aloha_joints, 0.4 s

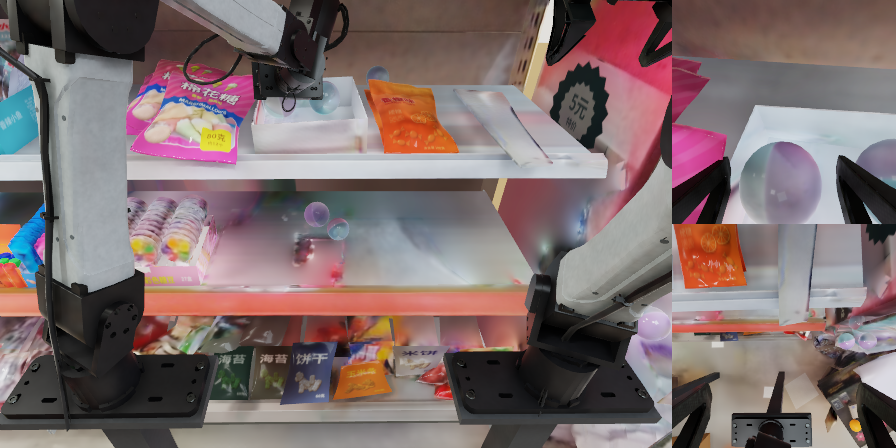R joints -22 63 92 -92 -10 -18, 190 -284 494, 48 1 -88, -1 -100 -2, 98. L joints -29 109 78 -5 -42 -20, 497 89 361, 85 29 -44, 27 -96 -10, 72. Camera -249 2 598, 80 -2 -60, -1 -100 1
[-0.511, 1.903, 1.364, -0.095, -0.730, -0.347, 0.73, -0.376, 1.100, 1.606, -1.614, -0.183, -0.318, 1.00]

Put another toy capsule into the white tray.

[-0.519, 1.670, 1.117, 0.064, -0.599, -0.331, 0.73, -0.376, 1.100, 1.606, -1.614, -0.183, -0.318, 1.00]
